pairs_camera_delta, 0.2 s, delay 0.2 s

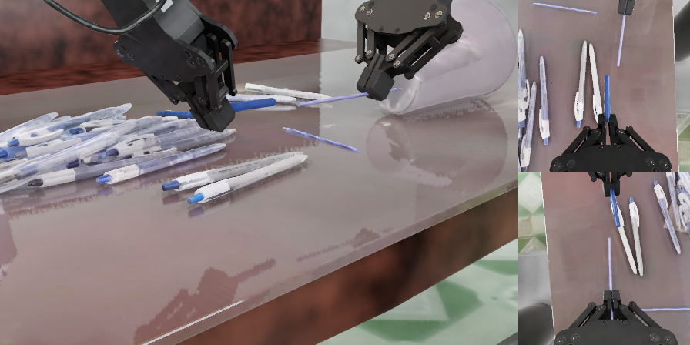R 87 -64 527, -46 89 -8, -59 -24 77, 1. L -28 -37 454, 41 68 60, 69 19 -69, 4. Camera 160, -1 -95 -30

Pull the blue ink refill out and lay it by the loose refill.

R: position x=+2 y=-8 z=+24 rotation rx=+0.3 ry=+17.1 rz=+4.1 grip=-1 | L: position x=-13 y=-41 z=+93 rotation rx=-2.9 ry=-13.8 rz=-2.2 grip=-4
